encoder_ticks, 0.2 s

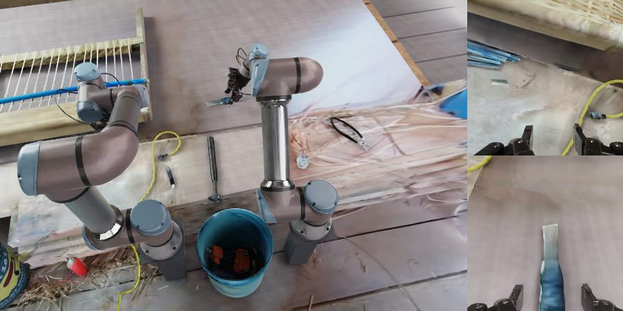R joints 87 -41 83 -128 -62 83, 714 -57 51, -2 47 -88, 100 6 1, 68. L joints 93 -92 120 -118 -90 163, 422 435 250, 0 0 -100, 36 -93 0, 49. Camera -491 78 1363, 55 -7 -83, -13 -99 0
3041,1576,2988,586,1348,2997,68,3107,996,3411,709,1022,3899,49

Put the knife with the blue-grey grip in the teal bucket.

3040,1585,2989,576,1348,2997,28,3107,996,3411,709,1022,3899,50
